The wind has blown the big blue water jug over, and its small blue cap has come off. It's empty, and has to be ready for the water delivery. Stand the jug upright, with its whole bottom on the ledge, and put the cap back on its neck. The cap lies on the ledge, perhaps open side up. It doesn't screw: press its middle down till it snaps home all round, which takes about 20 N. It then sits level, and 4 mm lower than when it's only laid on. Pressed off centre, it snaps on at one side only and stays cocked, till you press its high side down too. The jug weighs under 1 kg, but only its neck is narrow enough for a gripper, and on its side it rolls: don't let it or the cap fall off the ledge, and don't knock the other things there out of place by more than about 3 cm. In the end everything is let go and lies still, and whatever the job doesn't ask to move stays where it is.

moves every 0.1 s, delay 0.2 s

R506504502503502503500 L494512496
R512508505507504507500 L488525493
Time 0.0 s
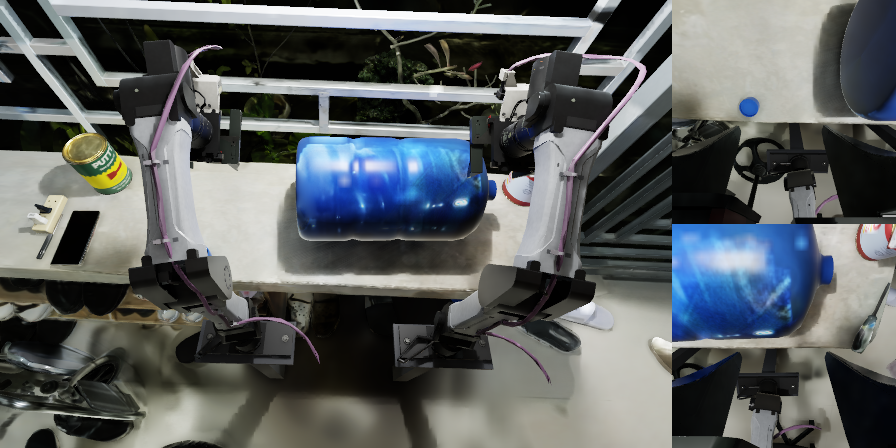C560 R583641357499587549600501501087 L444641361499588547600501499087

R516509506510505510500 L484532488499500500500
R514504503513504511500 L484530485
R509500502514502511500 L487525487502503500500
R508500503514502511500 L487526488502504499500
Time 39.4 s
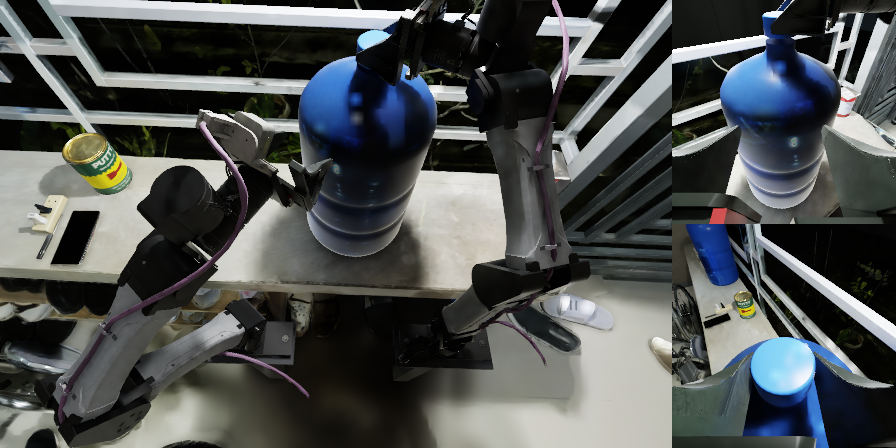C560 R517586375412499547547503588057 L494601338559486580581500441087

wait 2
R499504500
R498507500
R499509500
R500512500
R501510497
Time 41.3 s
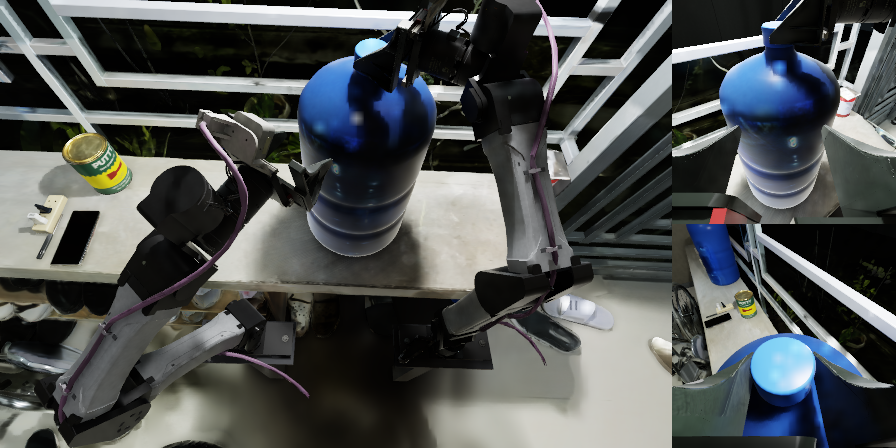C560 R516590375411499546546505588057 L494601338559486580581500441087

R497558520478500498490
R497557520482500496490
R497557520485499493490
R497555519488499492490
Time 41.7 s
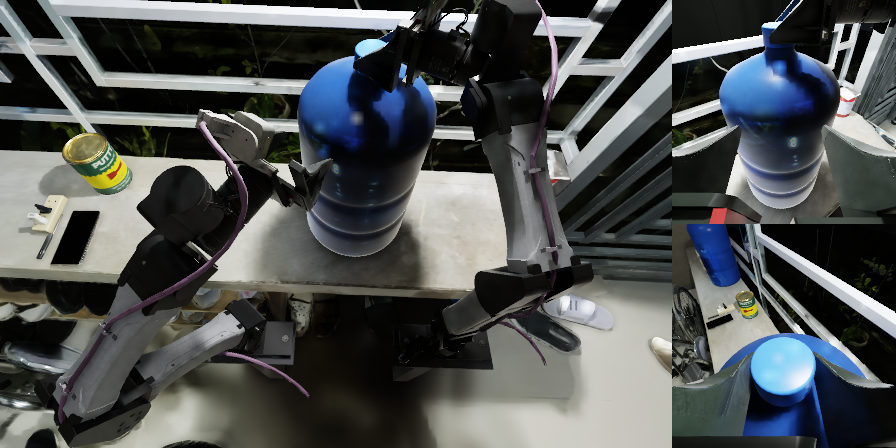C560 R516590375412499547547506588057 L494601338559486580581500441087

R497556520489499491490
R497544515491499494490
R498531511493499497490
R499519506494500499490
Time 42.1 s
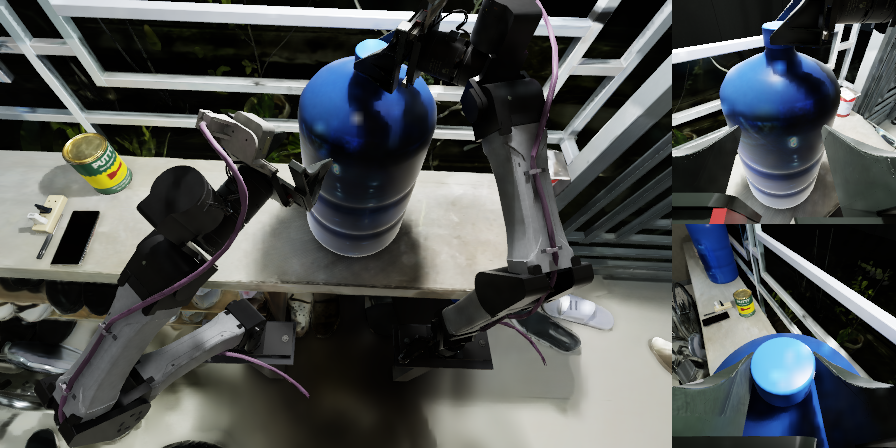C560 R516590375411499546546502589057 L494601338559486580581500441087

R500509501496500501490
R500509502496500501490
R500511502496500500490
R500511502496500500490
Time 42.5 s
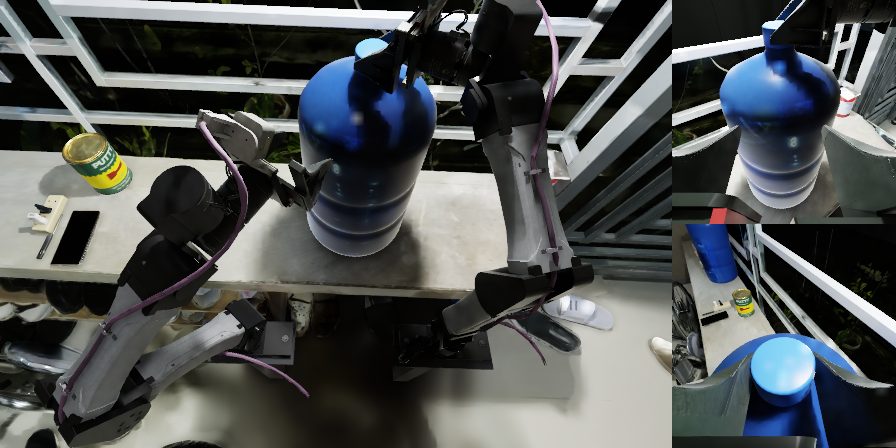C560 R516590375411499546546501589057 L494601338559486580581500441087

R500511502496500500490
R500511502496500500490
R500511502496500500490
R500511502496500500490
R500511502496500500490
R500510502496500500490
R500510503496500499490
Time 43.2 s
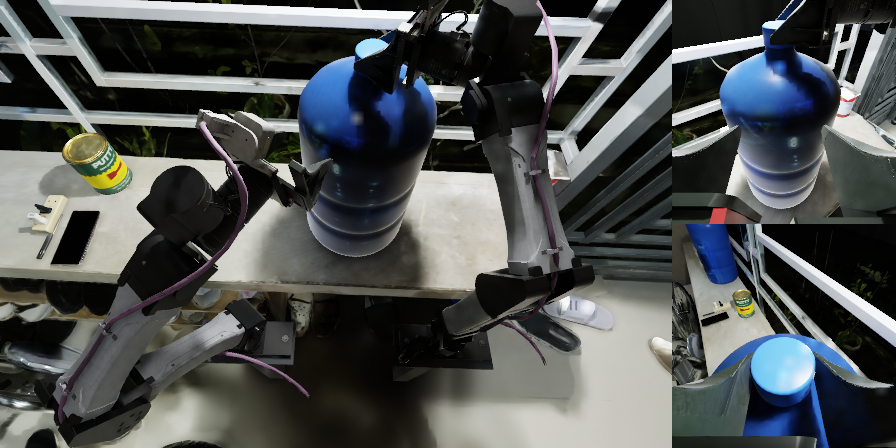C560 R516590375411498546546501589057 L494601338559486580581500441087

R500509503496500499490
R500508503497500499490
R500508503497500499490
R500508503
R500508503
R500508503
R500508503
R500508503
R500508503
R500508503
R500508503
R499513506493500500490
R499519508488500501490
R498527511484500502490
R497534514479500502490
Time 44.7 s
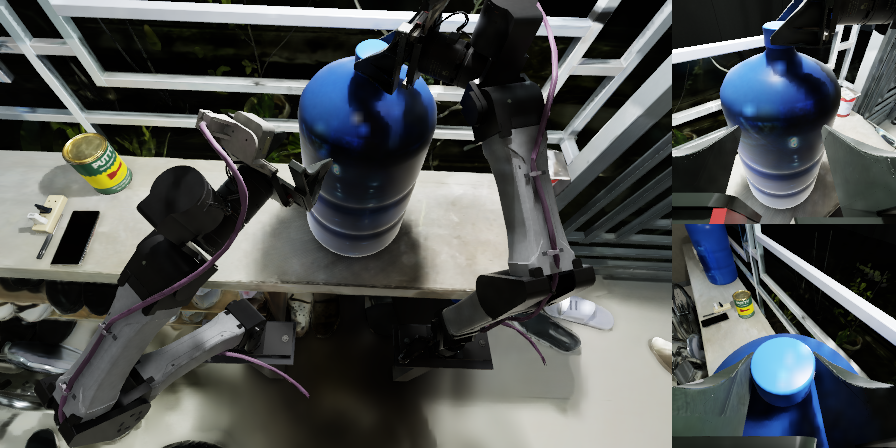C560 R516590375412498547547502588057 L494601338559486580581500441087

R496543517477499502490
R495549518475499501490
R494552517476498500490
R494552517480498498490
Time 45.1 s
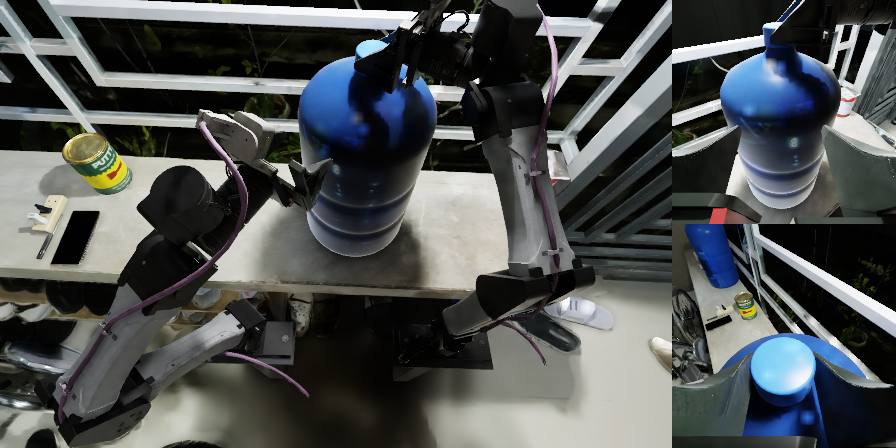C560 R516591375412498548548508587057 L494601338559486580581500441087

R495552517484497495490
R495551517489497492490
R495551517492497490490
R496551517493498490490
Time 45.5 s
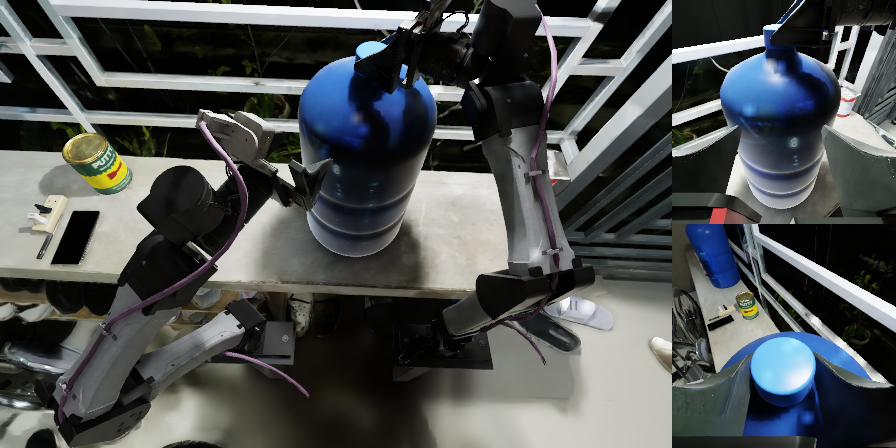C560 R516591375412499548548508588057 L494601338559486580581500441087

R497536513494499493490
R498522509495499496490
R499509504498499499490
R500499500500499500490
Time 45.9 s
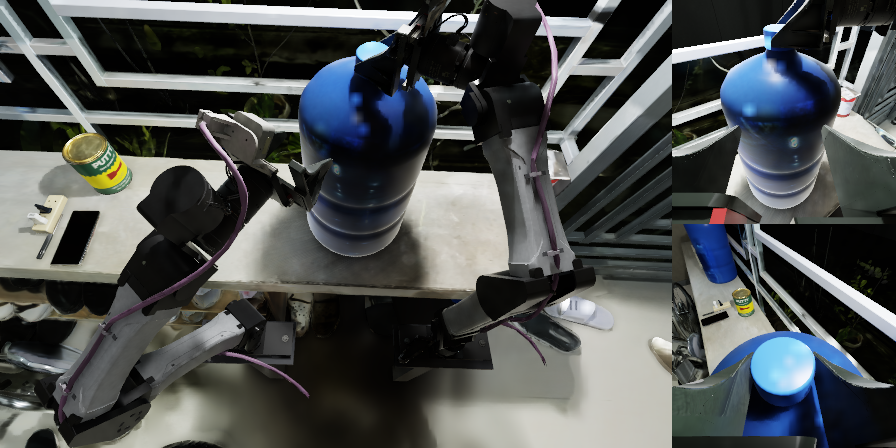C560 R517591375412499547547502588057 L494601338559486580581500441087

R499503503
R499504503
R499504503
R499504503
R499504503
R499504503
R499504503
R499504503
R499504503
R499504503
R499504503
R499504503
R499504503
R500502502500499500531
R500499500501499500531
R500498500501499500523
R501488496505500501500
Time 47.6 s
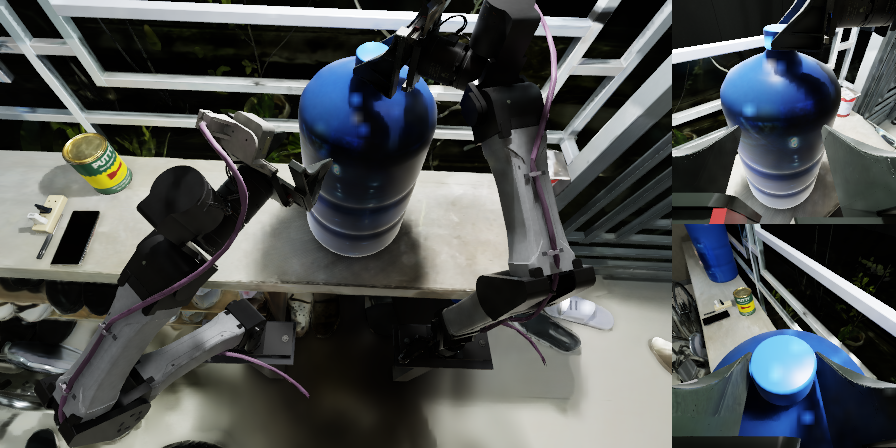C560 R516593375412501547547505588075 L494601338559486580581500441087

R510481488506500501500
R519478482506500501500
R530474474508499501500
R535469467510499501500
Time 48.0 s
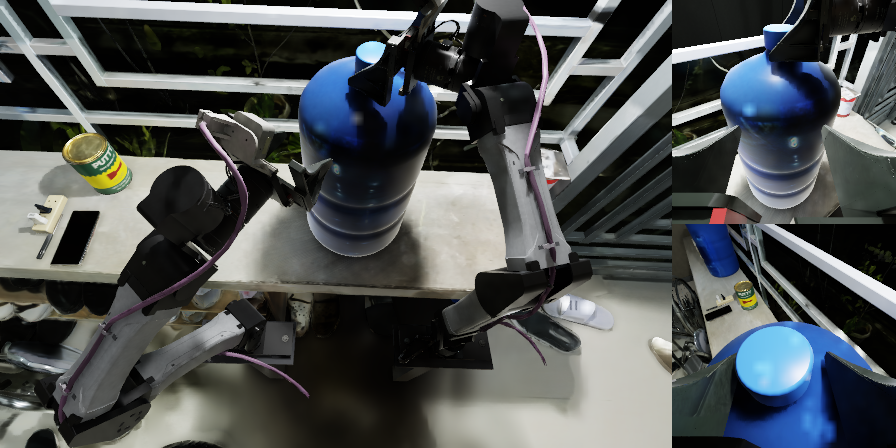C560 R517597377411504546546509588086 L494601338559486580581500441087

R532469464510499501500
R526471465511498501500
R522476470510498500500
R517479473509497500500
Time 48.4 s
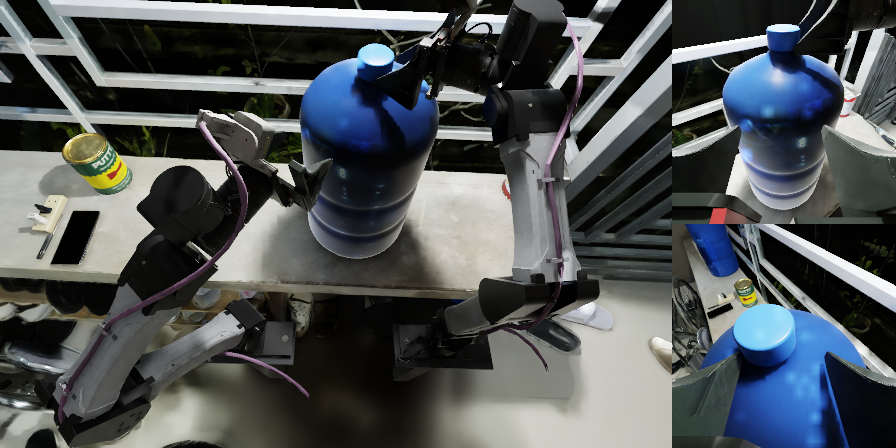C560 R527595372412503548548510587087 L494601338559486580581500441087

R513480475509497500500
R511480476509498500500
R509479477510498499500
R508478478510498499500
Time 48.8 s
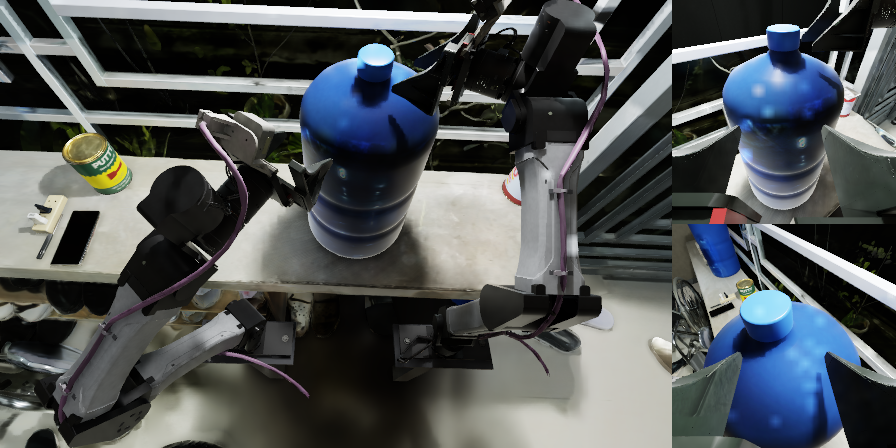C560 R534594369412502547547510588087 L494601338559486580581500441087

R507479479510499499500
R507480479509499499500
R507481480509499499500
R504481481509499499500
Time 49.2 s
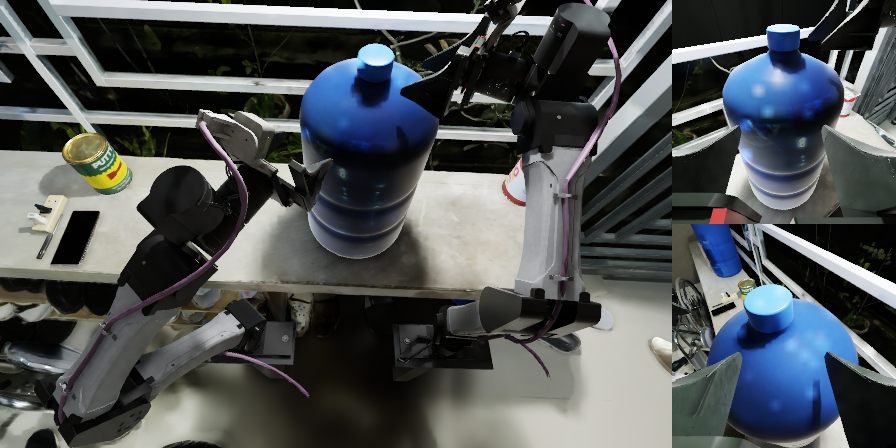C560 R537594367412501547546510588087 L494601338559486580581500441087

R501481483509499499500
R500481484509499498500
R500481486509500498500
R500480486509500498500
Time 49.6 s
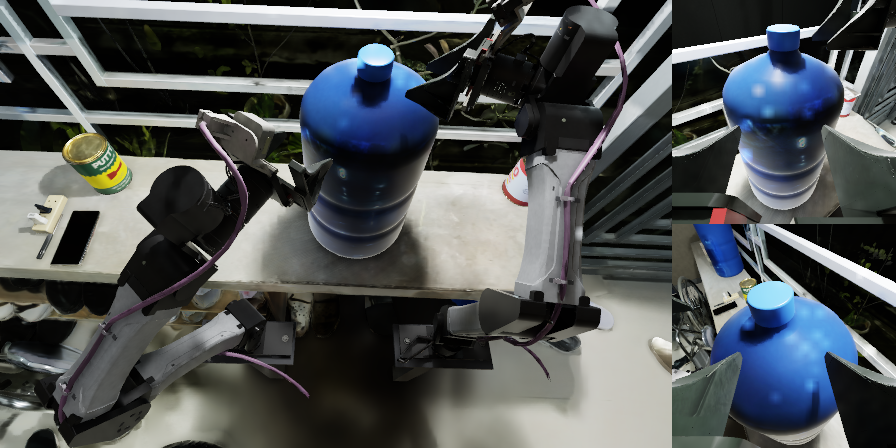C560 R538594366411501546546510588087 L494601338559486580581500441087

R501479486510500498500
R500480487510500499500
R500482489508500499500
R499488492505500499500
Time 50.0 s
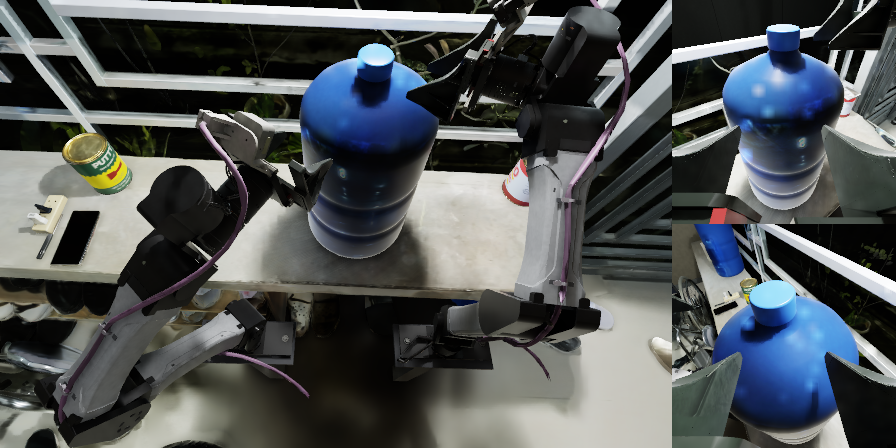C560 R538593365411501546546508589087 L494601338559486580581500441087

R500496498
R501502503
R501504504
R501503504
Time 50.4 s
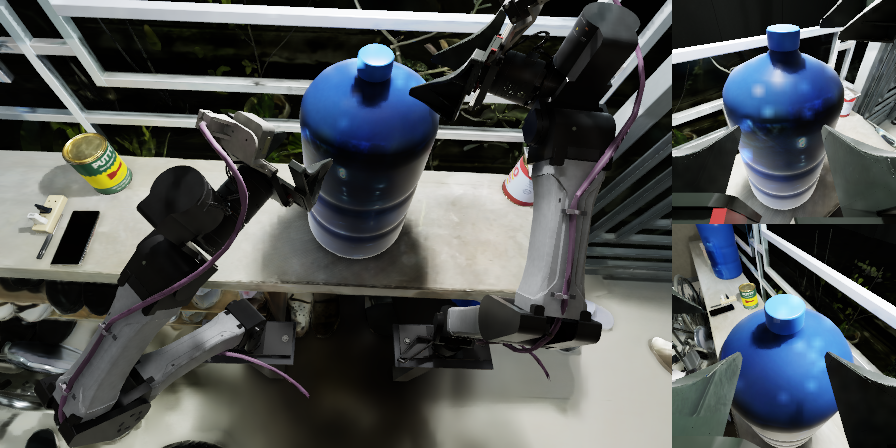C560 R538588362411498545545501589087 L494601338559486580581500441087

R501503504
R501503504
R501503504
R501503504
R501503503
R501502503
R500502502
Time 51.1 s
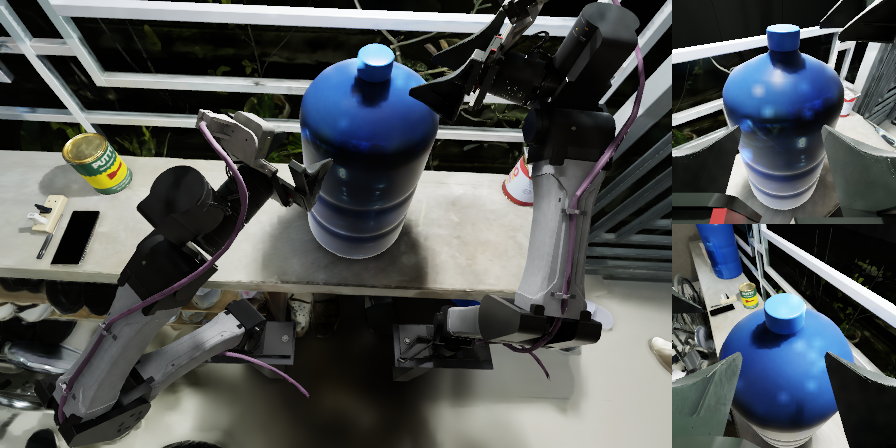C560 R538588362411498545545502589087 L494601338559486580581500441087

hold
hold
hold
hold
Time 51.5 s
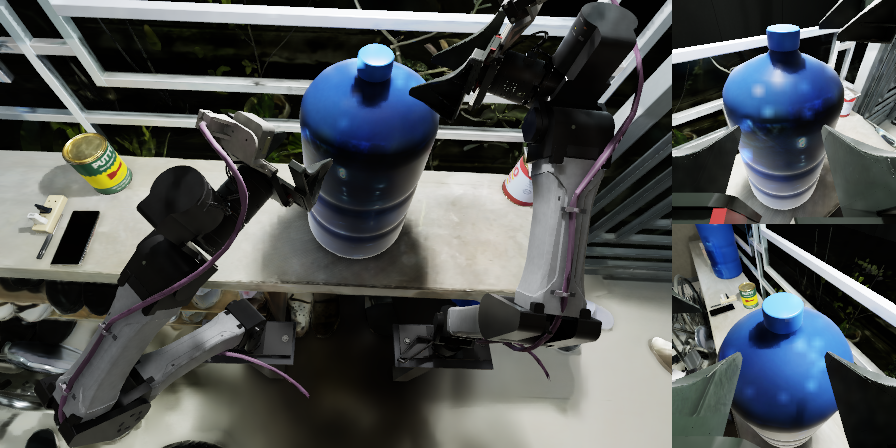C560 R538589362411498545545502589087 L494601338559486580581500441087

hold
hold
hold
hold
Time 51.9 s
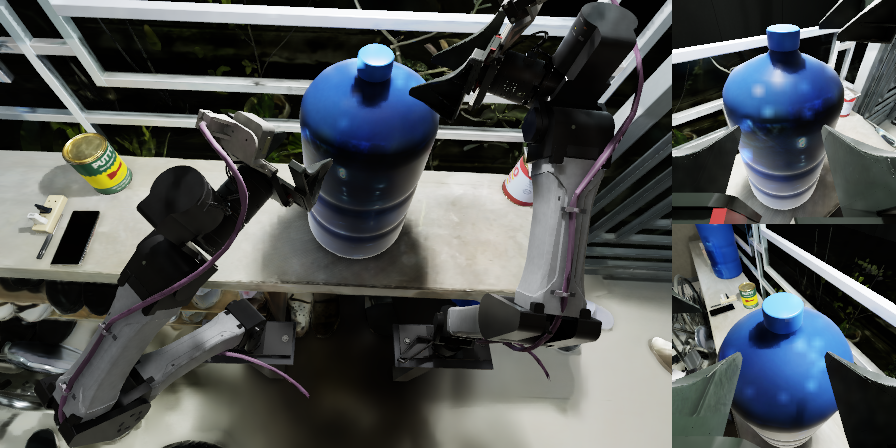C560 R538589362411498545545502589087 L494601338559486580581500441087

hold
hold
hold
hold
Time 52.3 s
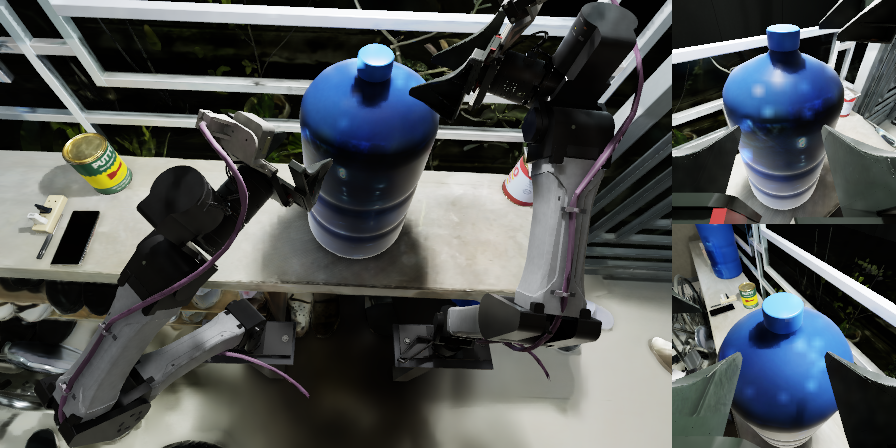C560 R538589362411498545545502589087 L494601338559486580581500441087

hold
hold
hold
hold
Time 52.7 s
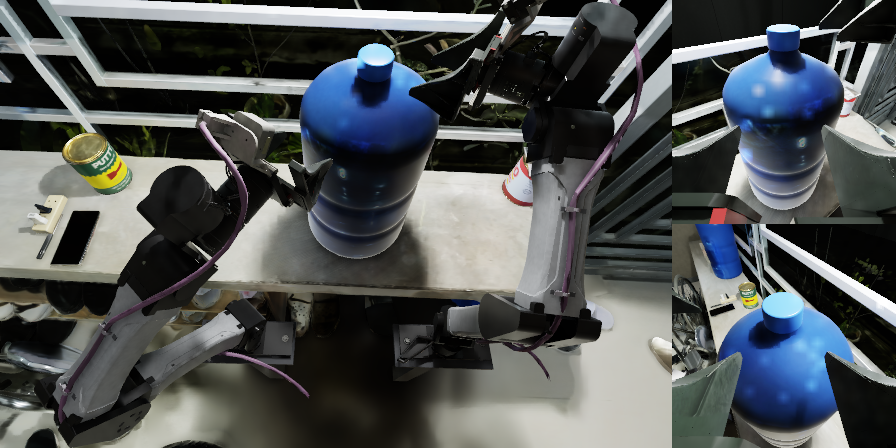C560 R538589362411498545545502589087 L494601338559486580581500441087

done
